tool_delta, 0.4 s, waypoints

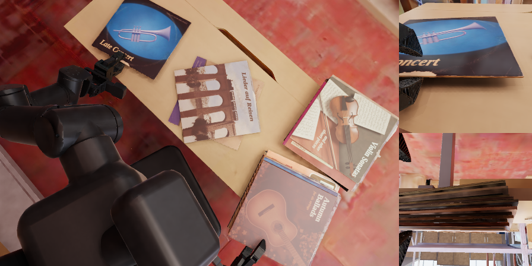R 248 1225 -216, 65 28 71, 18 -96 21, 95. L -318 1200 506, 38 65 66, -32 76 -56, 32. Camera 1232, 0 99 16, 100 0 0

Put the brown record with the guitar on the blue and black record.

R503484474504501500499 L499521474497500500502
